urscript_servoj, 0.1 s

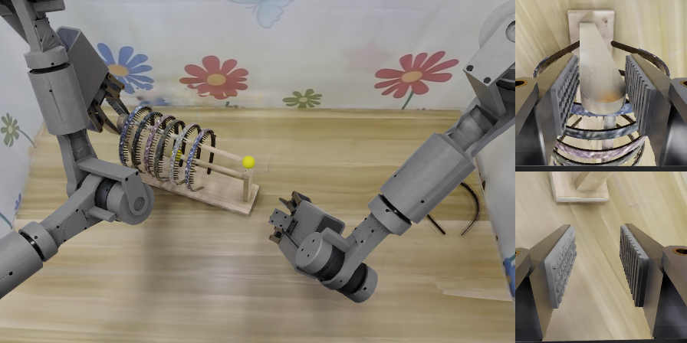R joints 12 97 -19 -108 41 73 82, 373 -25 102, 60 28 -75, 78 -40 48, 30. L joints 9 112 -127 -84 26 142 -74, 497 297 199, 10 -17 -98, 96 -25 14, 32. Camera 29 -3 878, 48 4 -87, 7 -100 0
servoj([0.2084, 1.6971, -0.3261, -1.8855, 0.7095, 1.2698, 1.4262]) # right
rq_move(161) # right
servoj([0.1485, 1.9553, -2.2189, -1.4743, 0.4624, 2.4743, -1.2857]) # left
rq_move(155) # left

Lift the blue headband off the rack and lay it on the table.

servoj([0.0998, 1.7138, -0.2894, -1.8657, 0.4982, 1.2900, 1.4214]) # right
rq_move(155) # right
rq_move(167) # left
